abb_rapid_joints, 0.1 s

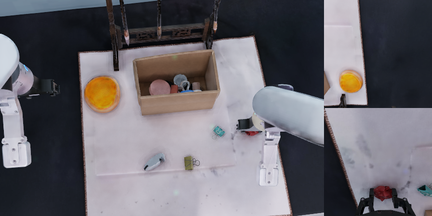R joints 94 34 -127 -82 -25 -27 44, 466 -194 19, 14 -1 -99, 5 100 -1, 35. L joints -107 50 113 -82 24 -50 -56, 513 297 198, 22 0 -97, -5 100 -1, 44. Camera 170 48 999, 35 -1 -94, -4 -100 0
T_ROB_R: MoveAbsJ [93.5,33.6,-126.9,-82.0,-24.6,-26.9,44.1], vmax, fine, tool0;
T_ROB_R: g_MoveTo 34.6;
T_ROB_L: MoveAbsJ [-107.2,49.6,113.3,-82.3,24.1,-49.8,-56.1], vmax, fine, tool0;
T_ROB_L: g_MoveTo 43.9;

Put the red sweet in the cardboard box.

T_ROB_R: MoveAbsJ [93.9,33.8,-126.8,-82.4,-24.5,-27.0,44.3], vmax, fine, tool0;
T_ROB_R: g_MoveTo 0.0;
T_ROB_L: g_MoveTo 43.7;
